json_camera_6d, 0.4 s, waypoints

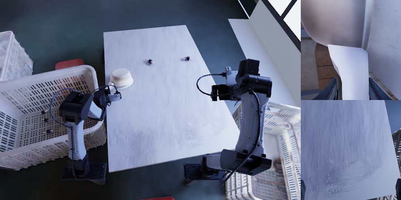R 332 -23 755, -1 10 99, 100 0 1, 98. L -283 -76 1090, 1 -67 74, 3 74 67, 32. Camera 1344, 2 -55 -83
{"right": {"position": [0.332, -0.023, 0.755], "rotation": [0.001, -0.995, 0.100, 1.000, 0.002, 0.014], "gripper": 0.098}, "left": {"position": [-0.283, -0.076, 1.090], "rotation": [0.999, -0.013, -0.030, 0.030, 0.741, 0.671], "gripper": 0.032}}

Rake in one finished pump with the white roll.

{"right": {"position": [0.332, -0.023, 0.755], "rotation": [0.001, -0.995, 0.100, 1.000, 0.002, 0.014], "gripper": 0.098}, "left": {"position": [-0.269, 0.010, 1.030], "rotation": [0.990, 0.065, -0.124, 0.026, 0.783, 0.621], "gripper": 0.000}}
